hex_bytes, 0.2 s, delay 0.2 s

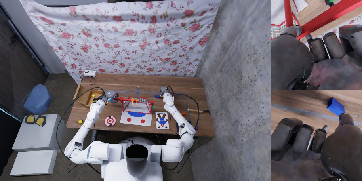R 240 1348 881, -22 97 14, -47 2 -88, 39, tips -42 -137 237, -41 -185 237, -13 -139 139, 5 -144 129, 24 -149 124. L -184 1190 717, 27 95 14, -5 -13 99, 9, tips -50 159 220, -51 177 222, -25 148 130, -6 152 122, 13 163 111. Camera 1426, -1 82 57, 100 1 0

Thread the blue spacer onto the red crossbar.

80D8068E88008008008DE800800800800800800800800800800800800800800800800800800800800800FFF800800800800800800800800800800800800800800800
